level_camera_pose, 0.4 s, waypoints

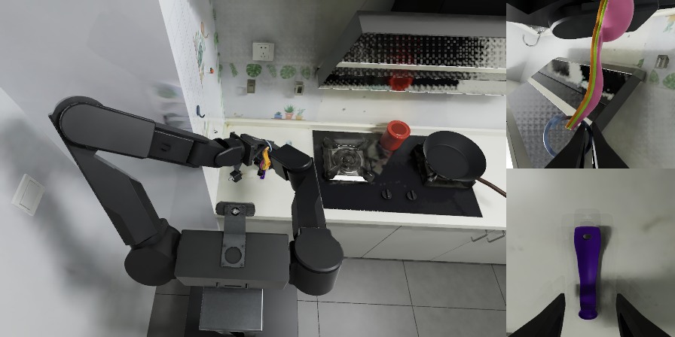R 70 1243 744, -1 100 0, -97 -1 26, 45. L 39 740 521, 79 39 47, -60 34 73, 6. Camera 1271, 1 86 51, 100 -1 0
R517811436499600500403499526045 L510685380579539547440534573006

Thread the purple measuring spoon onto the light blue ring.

R518814435499600500403500526046 L510685380579540547440534573000
